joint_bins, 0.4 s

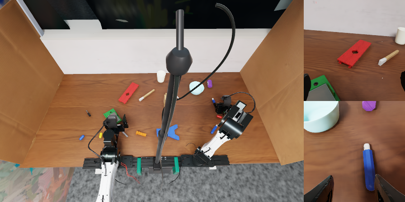R joints -43 107 52 7 -43 -28, 381 -462 71, 83 15 -54, 10 -99 -13, 42. L joints -3 0 1 -7 1 -8, 242 240 172, 99 -4 -10, -3 -99 13, 91. Camera -184 42 995, 55 -2 -84, -2 -100 1

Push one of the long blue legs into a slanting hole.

133 155 127 169 132 134 118 128 128 128 128 128 128 255
